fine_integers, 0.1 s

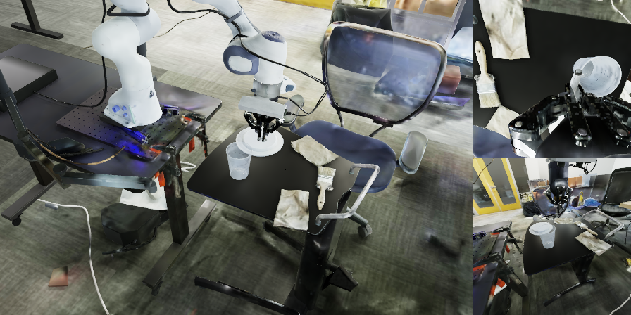R 491 -3 193, -2 -8 -100, -99 -13 3, 11. Camera 873 -951 1014, -33 67 -67, 90 45 0
49105,-349,19337,23115,-20159,517,1088

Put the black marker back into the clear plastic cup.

45112,-2272,23309,22076,-19983,2452,18
